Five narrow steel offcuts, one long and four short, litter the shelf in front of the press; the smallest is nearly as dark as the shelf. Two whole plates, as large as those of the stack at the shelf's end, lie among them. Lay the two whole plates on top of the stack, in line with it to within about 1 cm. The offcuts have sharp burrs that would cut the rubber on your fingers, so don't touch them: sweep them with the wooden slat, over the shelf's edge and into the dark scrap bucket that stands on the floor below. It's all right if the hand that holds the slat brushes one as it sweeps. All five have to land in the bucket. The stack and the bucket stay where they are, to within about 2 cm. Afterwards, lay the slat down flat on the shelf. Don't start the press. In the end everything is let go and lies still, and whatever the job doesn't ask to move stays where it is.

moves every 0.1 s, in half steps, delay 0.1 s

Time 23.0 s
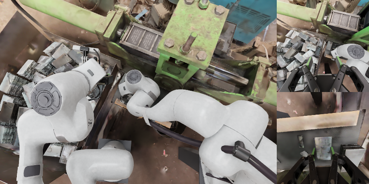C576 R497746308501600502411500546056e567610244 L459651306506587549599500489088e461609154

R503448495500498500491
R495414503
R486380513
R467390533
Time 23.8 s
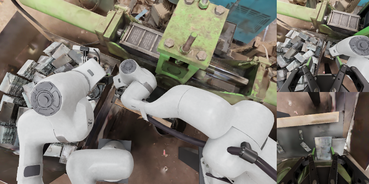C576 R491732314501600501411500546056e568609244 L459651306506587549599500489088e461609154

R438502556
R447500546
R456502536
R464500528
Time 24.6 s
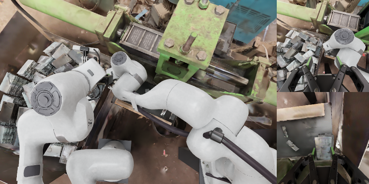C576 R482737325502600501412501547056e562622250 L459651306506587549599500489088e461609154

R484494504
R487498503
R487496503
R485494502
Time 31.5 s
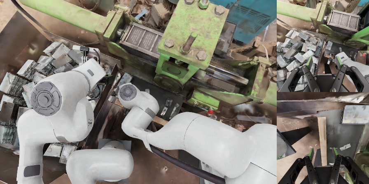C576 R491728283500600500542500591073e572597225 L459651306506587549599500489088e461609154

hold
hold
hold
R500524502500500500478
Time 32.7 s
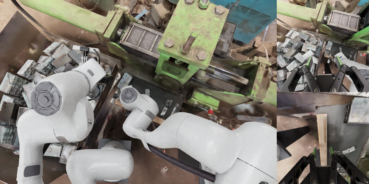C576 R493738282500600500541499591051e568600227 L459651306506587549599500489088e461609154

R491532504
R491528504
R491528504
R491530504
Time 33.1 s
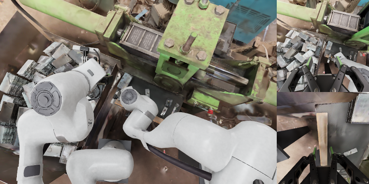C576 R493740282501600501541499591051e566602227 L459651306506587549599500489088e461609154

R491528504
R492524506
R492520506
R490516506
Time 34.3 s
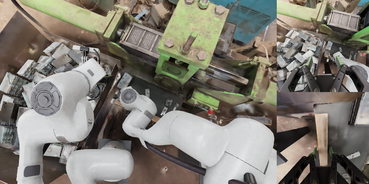C576 R491744283500600500541500591051e564604229 L459651306506587549599500489088e461609154

R503496497
R502496499
R502496499
R502496499
R502496499
R502496499
R502496499
R502498499500500500468
R500500498500500500468
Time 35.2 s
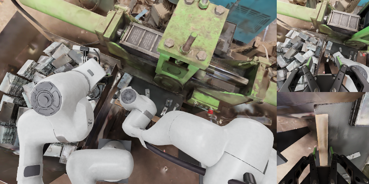C576 R491744283500600500541500591050e564604229 L459651306506587549599500489088e461609154

R500500500500500500470
R498500500500500500484
R500472502500504500484
R500444502500508500484
R504426507500524500490
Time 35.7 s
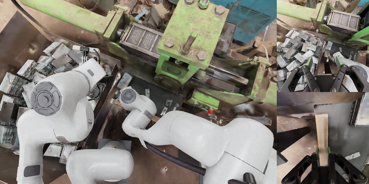C576 R491744283500600500541500591035e565604229 L459651306506587549599500489088e461609154

R510414511500540500490
R515424512500550500490
R518440511500554498490
R519460507500556498490
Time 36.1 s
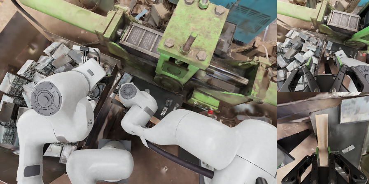C576 R491735286499600500556500583035e568601228 L459651306506587549599500489088e461609154

R517474504500556498490
R515484504500556500490
R517486504500556500490
R519488507500556500490
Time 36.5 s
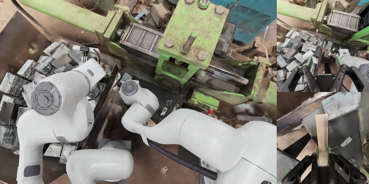C576 R493732288500600500576500565035e569599227 L459651306506587549599500489088e461609154

R519488507500556500490
R519492505500558500490
R519494505500558498490
R519500505500558498490
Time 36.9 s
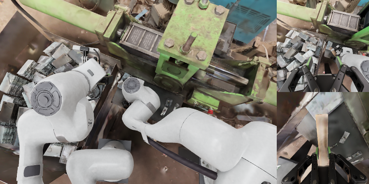C576 R495731291499600500592500538035e569599227 L459651306506587549599500489088e461609154

R519506505500556498490
R517524504500550500490
R514536503500542500490
R509538504500530498490
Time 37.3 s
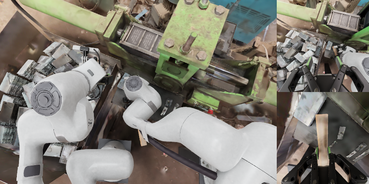C576 R497732292500600499599500515035e569600227 L459651306506587549599500489088e461609154

R504540507502520499490
R500538506504512499490
R496532507504510501490
R494526507504508501490
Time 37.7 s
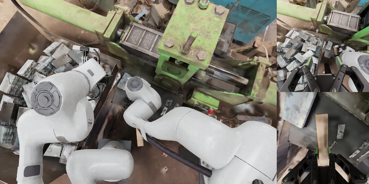C576 R498737292501600499600499509035e567601228 L459651306506587549599500489088e461609154

R492522506504506501490
R490522506504506501490
R490522506504506501490
R488524505503506503490
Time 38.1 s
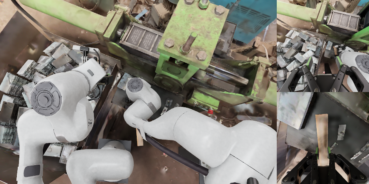C576 R499740292501600499600499508035e565603228 L459651306506587549599500489088e461609154

R488518505503506503490
R490514506
R492508506
R492506506
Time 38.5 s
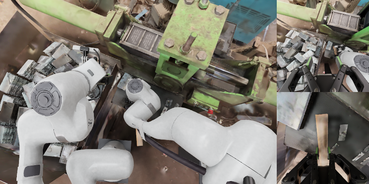C576 R498742292501600499600499508035e565604228 L459651306506587549599500489088e461609154

R492504506
R492504506
R492506506
R495506503
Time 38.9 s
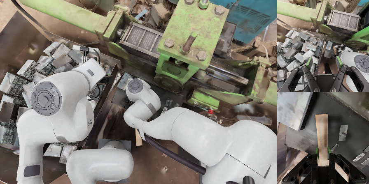C576 R498742293500600500600500506035e564604228 L459651306506587549599500489088e461609154

R495504503
hold
hold
hold
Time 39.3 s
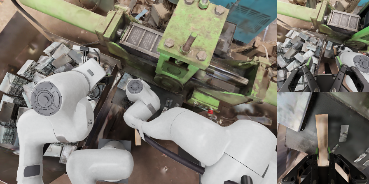C576 R497743293500600500600500505035e564604229 L459651306506587549599500489088e461609154

hold
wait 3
R502506499
R502514499
R505516497498502500490
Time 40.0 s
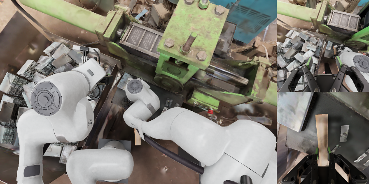C576 R497743293500600500600500505035e564605229 L459651306506587549599500489088e461609154

R509514498
R513510497500506500490
R519504499500508500490
R530502495500512500490
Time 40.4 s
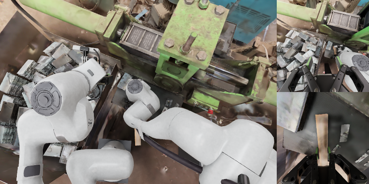C576 R498744293500600500600500504035e563605229 L459651306506587549599500489088e461609154

R542502490500514500490
R555502485500518500490
R569502481500522500490
R579502475500522498490
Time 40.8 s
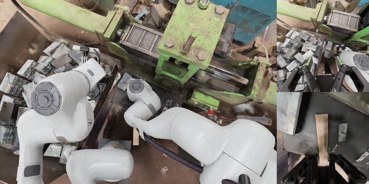C576 R499745293499600500600501496035e564605229 L459651306506587549599500489088e461609154

R587502469500522498490
R588502463499522498490
R589502459499524498490
R500500500500500500490
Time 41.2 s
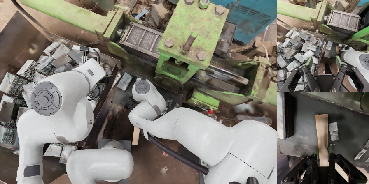C576 R504745293499600501599501485035e566603228 L459651306506587549599500489088e461609154

R500500500500500500490
R493500502
hold
hold
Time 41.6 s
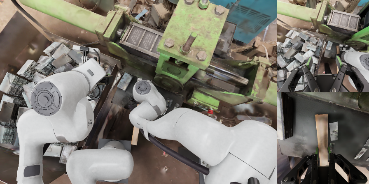C576 R504744293499600501599502484035e566602228 L459651306506587549599500489088e461609154

hold
R504498501499496498490
R508496500497498495490
R513496497
R518496494
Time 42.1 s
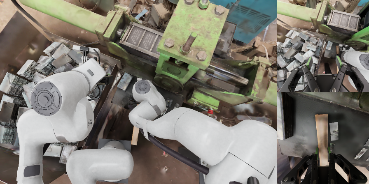C576 R504744293499600500599501484035e566603228 L459651306506587549599500489088e461609154

R524498494
R531500491
R538500487499500496490
R546500483
R553498479501502496490
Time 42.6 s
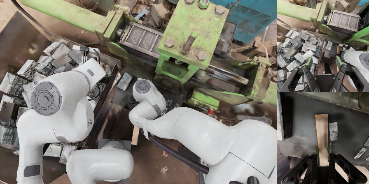C576 R505745293499600499599501484035e566602229 L459651306506587549599500489088e461609154

R562498477
R572498471501506496490
R576498468501508496490
R577498464499510498490
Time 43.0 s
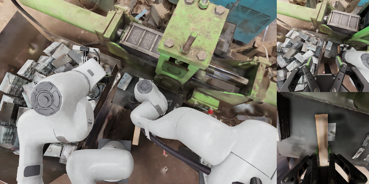C576 R507745293499600500598501483035e567601228 L459651306506587549599500489088e461609154

R578498462499510498490
R578498460499512498490
R578498460500516498490
R576498460500518498490
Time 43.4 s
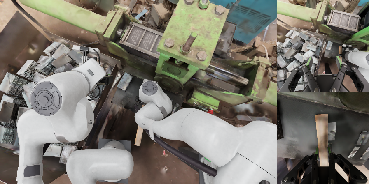C576 R513745291499600500598500478035e570599228 L459651306506587549599500489088e461609154

R575498459499518498490
R575498457499518498490
R500500500500500500490
hold
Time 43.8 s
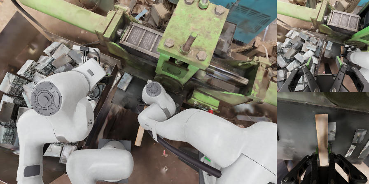C576 R517745290499600500596501473035e571598227 L459651306506587549599500489088e461609154

R496500501
hold
R506502500
R506500500
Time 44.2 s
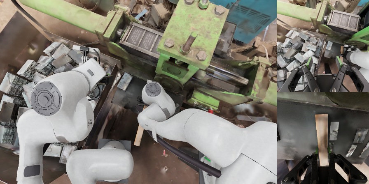C576 R516745290499600500596501473035e571598227 L459651306506587549599500489088e461609154

R506500500
R511498497499500498490
R514496493499502496490
R519496490499504496490
R524494486499506496490
R531492483499510496490
R537492478499512496490
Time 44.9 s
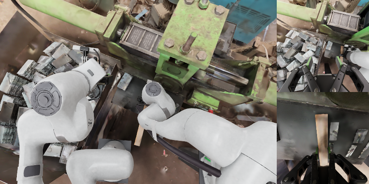C576 R516745290499600500596501473035e571598228 L459651306506587549599500489088e461609154

R542492474499512498490
R545492470499512498490
R550492467499512498490
R551492463500512498490
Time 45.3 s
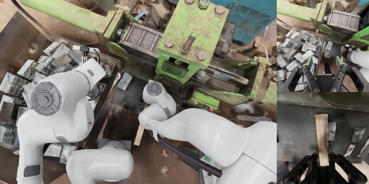C576 R518745290500600499595500469035e572597227 L459651306506587549599500489088e461609154

R551492463500512498490
R549492461500512498490
R549492461500512498490
R549492461500510498490
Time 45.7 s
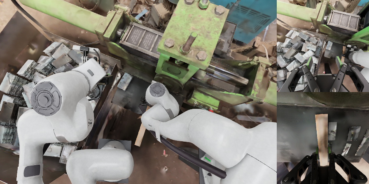C576 R521745288500600499594500466035e574596227 L459651306506587549599500489088e461609154

R549492461502510499490
R547492461502510499490
R547492461502510499490
R548492459502508499490
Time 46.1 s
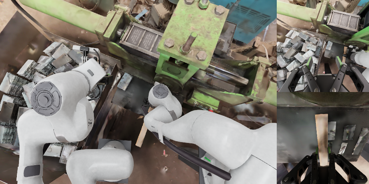C576 R525745287500600499593500463035e575595226 L459651306506587549599500489088e461609154

R547492461500508498490
R548492459500508498490
R547492461500508498490
R547492461502508499490
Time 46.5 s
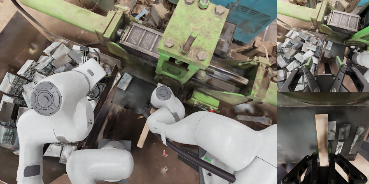C576 R528745285500600499592499461035e577594225 L459651306506587549599500489087e461609154

R550492459502506499490
R550492459502506499490
R550492459
R550492459
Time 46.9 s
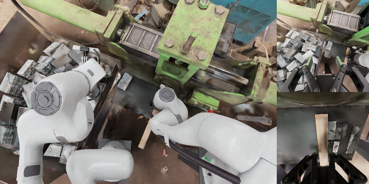C576 R532745283500600499591499459035e579592225 L459651306506587549599500489087e461609154

R548492459
R548492459
R548492459
R548492459
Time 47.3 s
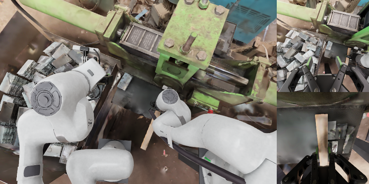C576 R535745281500600500591499459035e581591224 L459651306506587549599500489087e461609154

R548492457
R548492457
R548492457
R549492455
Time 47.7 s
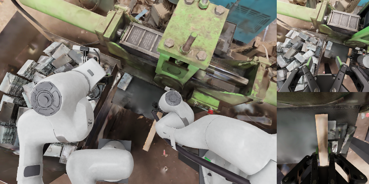C576 R539745280501600500591499459035e583590224 L459651306506587549599500489087e461609154

R549492455
R549492455
R547492454
R547492454
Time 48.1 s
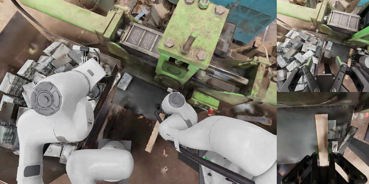C576 R542745278501600500591499459035e585589223 L459651306506587549599500489087e461609154

R545492454500502502490
R545492454
R545492454
R545492454
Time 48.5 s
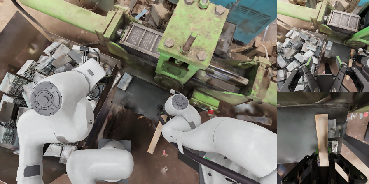C576 R545745276501600500591499459035e587588222 L459651306506587549599500489087e461609154

R547492454500498500490
R545492454
R545492454
R541492453
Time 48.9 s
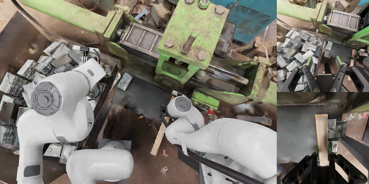C576 R549745274502600500592499461035e590587222 L459651306506587549599500489087e461609154

R541492453
R539492452499502504490
R539492452
R539492452499500504490
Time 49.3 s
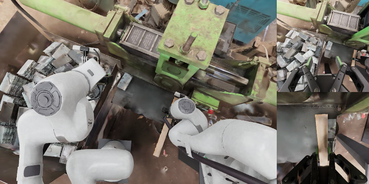C576 R552745272502600500592499461035e592586221 L459651306506587549599500489087e461609154

R539492452
R537492454
R532492457
R532492457500500502490
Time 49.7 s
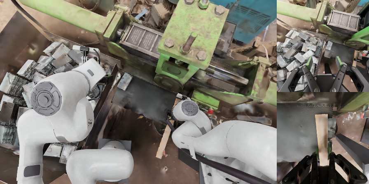C576 R556745270502600500593499462035e594585221 L459651306506587549599500489087e461609154

R532494457
R527494459
R525494459
R525496461
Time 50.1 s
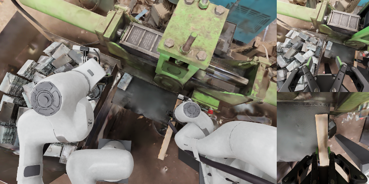C576 R558745269502600501593498463035e596585221 L459651306506587549599500489087e461609154

R522496462
R520496464
R520496464
R519496466
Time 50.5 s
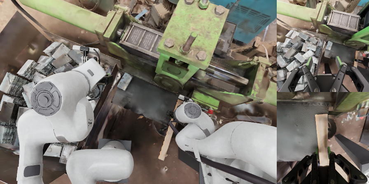C576 R558745268502600501593499463035e596585220 L459651306506587549599500489087e461609154

R519496466
R519496466
R517496467
R511496472
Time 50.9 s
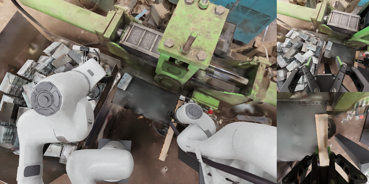C576 R560745267502600501593499462035e597584220 L459651306506587549599500489087e461609154

R505496481
R499496487
R495496495
R494496500
